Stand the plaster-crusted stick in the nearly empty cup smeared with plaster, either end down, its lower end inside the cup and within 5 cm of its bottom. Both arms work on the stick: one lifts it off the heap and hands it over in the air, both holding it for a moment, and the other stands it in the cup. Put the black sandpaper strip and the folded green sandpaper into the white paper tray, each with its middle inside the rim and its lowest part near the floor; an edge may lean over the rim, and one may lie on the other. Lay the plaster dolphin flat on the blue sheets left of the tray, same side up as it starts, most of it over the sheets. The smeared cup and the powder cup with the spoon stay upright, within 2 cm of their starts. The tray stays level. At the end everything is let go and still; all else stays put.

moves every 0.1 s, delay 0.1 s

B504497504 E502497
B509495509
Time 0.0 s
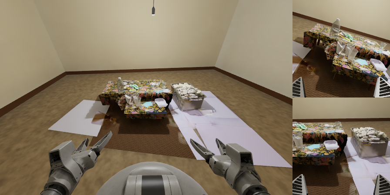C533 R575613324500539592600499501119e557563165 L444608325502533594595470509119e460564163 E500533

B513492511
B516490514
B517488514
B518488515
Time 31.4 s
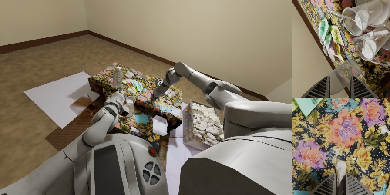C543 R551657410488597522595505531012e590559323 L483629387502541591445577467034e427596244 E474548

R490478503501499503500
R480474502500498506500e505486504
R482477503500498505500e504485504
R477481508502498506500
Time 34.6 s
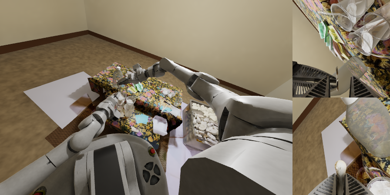C543 R474630414424564513560561551012e570560332 L477633388512530595433573486034e417593240 E474548

R495500501
R494499502500499501500
R494499501
R496499501
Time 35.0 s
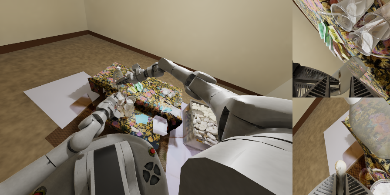C543 R472630413423563512559562552012e568560333 L477633388512530595433573486034e417593240 E474548

R498499501
hold
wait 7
L501502506500501501493
L501503512500501501493
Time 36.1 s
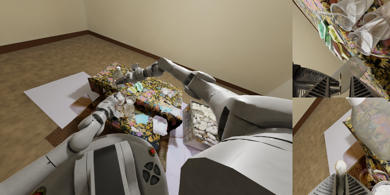C543 R471630414423563512559562552012e567560333 L477634388512530595432572486033e418593240 E474548

L504503516
L505503515
L505503513
L505503511
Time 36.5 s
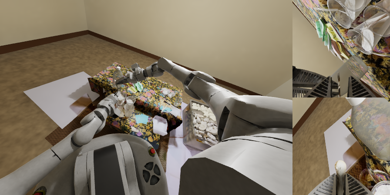C543 R471630414423563512559562552012e567560333 L477635394512529595431571487028e419593245 E474548

L505502507
L505502505
L505503505
L504503505
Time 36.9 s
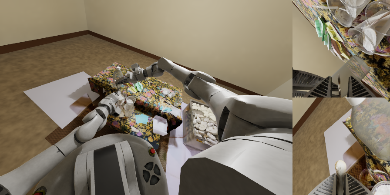C543 R471630414423563512559562552012e567560333 L477635397512529595431571487028e421592247 E474548

L504503505
L504502504
L504502503
L504502503
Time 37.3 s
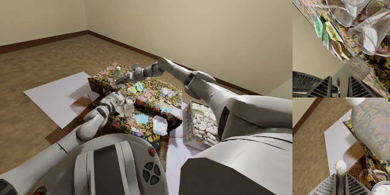C543 R471630414423563512559562552012e567560333 L477636399512529595431571487028e422592249 E474548

L504501502500500499472
L504501500500500499472
L503501500500500499492
L502502499
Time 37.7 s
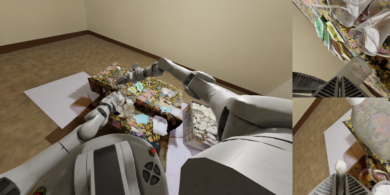C543 R471630414423563512559562552012e567560333 L478636400512529595431572487003e422592250 E474548

L502502499
L502501499
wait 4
R500500500500500501526
R500500500500500501526
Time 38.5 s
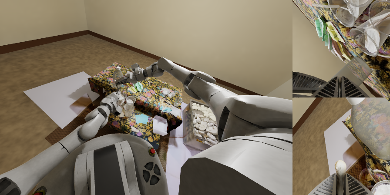C543 R471630414423563512558562552018e567560333 L478636399512529595432572487003e423592250 E474548

R500501500500500500515
R501502500
R501502500
hold
